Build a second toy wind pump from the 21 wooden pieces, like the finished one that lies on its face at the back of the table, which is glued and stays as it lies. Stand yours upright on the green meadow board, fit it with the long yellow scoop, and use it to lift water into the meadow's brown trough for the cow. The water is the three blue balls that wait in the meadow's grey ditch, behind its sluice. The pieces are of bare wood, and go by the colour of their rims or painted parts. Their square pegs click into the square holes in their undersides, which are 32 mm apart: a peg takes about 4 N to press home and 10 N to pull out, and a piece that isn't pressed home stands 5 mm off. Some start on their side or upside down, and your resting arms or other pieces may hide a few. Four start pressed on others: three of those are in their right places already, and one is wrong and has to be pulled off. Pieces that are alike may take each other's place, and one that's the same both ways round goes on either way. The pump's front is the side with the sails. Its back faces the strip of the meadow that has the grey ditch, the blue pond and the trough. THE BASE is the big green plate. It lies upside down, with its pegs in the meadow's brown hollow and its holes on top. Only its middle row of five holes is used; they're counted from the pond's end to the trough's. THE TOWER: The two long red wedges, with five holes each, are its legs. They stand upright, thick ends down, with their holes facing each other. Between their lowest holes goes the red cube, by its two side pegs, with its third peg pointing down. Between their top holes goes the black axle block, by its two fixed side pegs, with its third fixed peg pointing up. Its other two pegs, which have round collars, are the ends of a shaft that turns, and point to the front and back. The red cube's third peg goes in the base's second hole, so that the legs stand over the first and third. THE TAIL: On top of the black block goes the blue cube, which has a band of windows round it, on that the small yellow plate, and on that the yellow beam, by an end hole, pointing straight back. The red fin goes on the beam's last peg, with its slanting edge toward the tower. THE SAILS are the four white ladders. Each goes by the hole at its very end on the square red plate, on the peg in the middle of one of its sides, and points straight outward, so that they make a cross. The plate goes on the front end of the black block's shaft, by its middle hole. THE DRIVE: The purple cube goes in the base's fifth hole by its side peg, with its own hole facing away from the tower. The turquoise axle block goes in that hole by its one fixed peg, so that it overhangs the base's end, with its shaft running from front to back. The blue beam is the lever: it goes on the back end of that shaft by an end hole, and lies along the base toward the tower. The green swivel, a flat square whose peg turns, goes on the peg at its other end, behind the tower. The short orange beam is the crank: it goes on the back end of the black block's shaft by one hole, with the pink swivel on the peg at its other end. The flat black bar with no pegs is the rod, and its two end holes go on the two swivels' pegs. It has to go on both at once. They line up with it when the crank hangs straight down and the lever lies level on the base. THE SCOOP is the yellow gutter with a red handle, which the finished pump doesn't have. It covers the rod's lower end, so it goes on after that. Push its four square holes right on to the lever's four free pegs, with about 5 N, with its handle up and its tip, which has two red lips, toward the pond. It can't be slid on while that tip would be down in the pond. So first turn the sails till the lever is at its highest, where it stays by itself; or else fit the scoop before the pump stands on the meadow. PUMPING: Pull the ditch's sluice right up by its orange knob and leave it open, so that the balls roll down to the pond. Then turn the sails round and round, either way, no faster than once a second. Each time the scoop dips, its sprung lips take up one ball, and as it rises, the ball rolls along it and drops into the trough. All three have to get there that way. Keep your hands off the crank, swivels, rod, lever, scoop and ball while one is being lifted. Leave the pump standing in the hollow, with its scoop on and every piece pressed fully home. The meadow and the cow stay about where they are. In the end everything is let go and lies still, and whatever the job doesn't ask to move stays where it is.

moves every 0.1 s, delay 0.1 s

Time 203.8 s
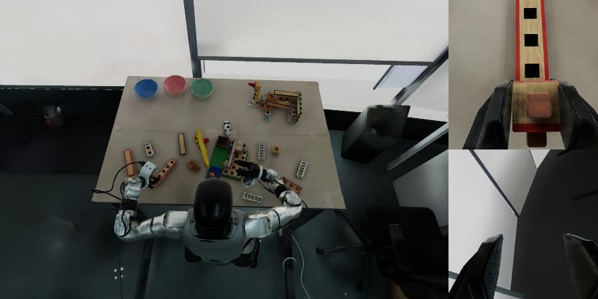C562 R515737359408464511505460409052e569731315 L426770359534578552585498447031e417728291

L498506500
L499507499
L500508500
L501509500
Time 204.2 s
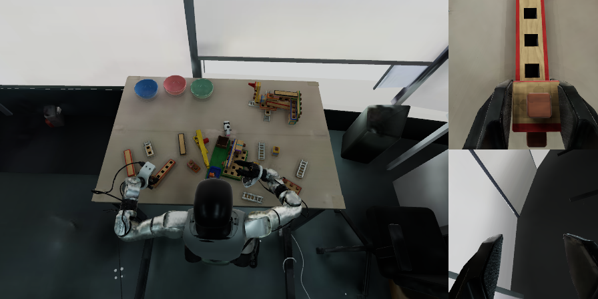C562 R515737359408464511505460409052e569731315 L425771359533578553585500447031e417729291

L502509499
L501508499
L500500500500500500490
L500500500
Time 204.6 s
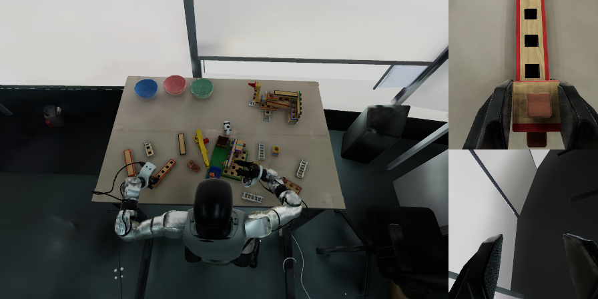C562 R515737359408464511505460409052e569731315 L425772360534578553585500447031e417729291

hold
hold
hold
L501501499500500500523
L501501499500500500523
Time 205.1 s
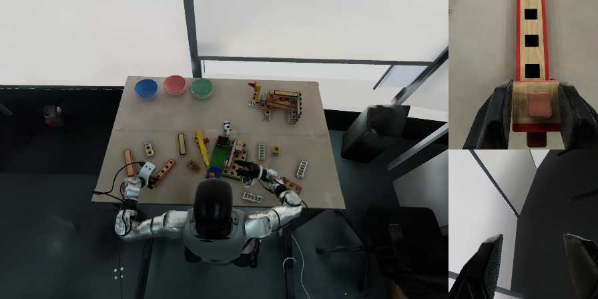C562 R515737359408464511505460409052e569731315 L424772359533578553585501447034e417729292

L501500500500501500519
hold
hold
hold
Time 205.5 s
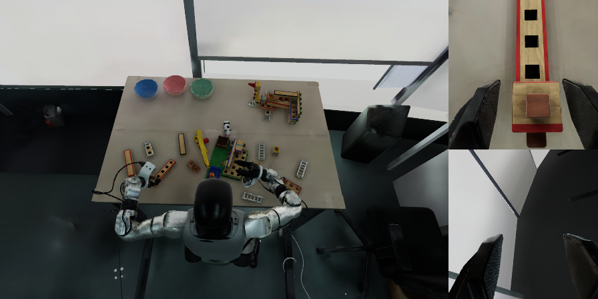C562 R515737359408464511505460409052e569731315 L424772360533578553585501447053e417729291

hold
L498490496
L496480493
L509464497502503497500
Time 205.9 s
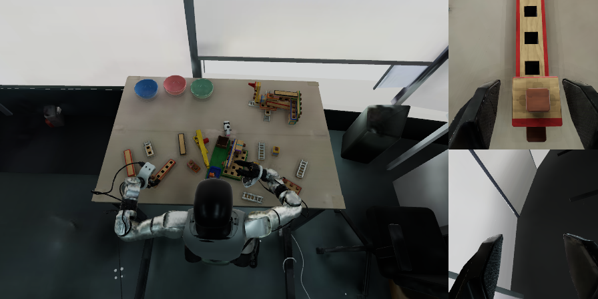C562 R515737359408464511505460409052e569731315 L423770358532579552585501447053e417727291

L525455505504506494500
L540455511505509492500
L547460514505511491500
L546469512504511491500
